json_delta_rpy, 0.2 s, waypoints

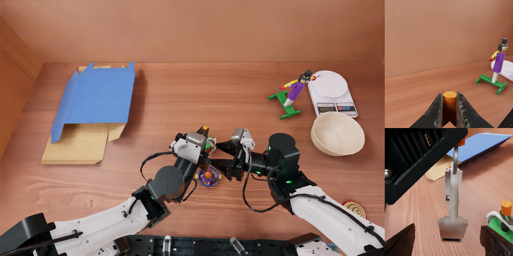R 254 -29 169, 29 92 -25, 87 -36 -33, 61. L 292 5 238, 91 -41 -1, -41 -91 0, 12. Camera 49 6 752, 44 5 -90, 3 -100 -4

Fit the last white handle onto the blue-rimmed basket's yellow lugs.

{"right": {"position": {"x": 4.7, "y": 2.9, "z": -3.7}, "rotation": {"roll": -0.4, "pitch": 1.1, "yaw": -1.7}, "grip": 0.68}, "left": {"position": {"x": 0.0, "y": 0.0, "z": -0.1}, "grip": 0.00}}
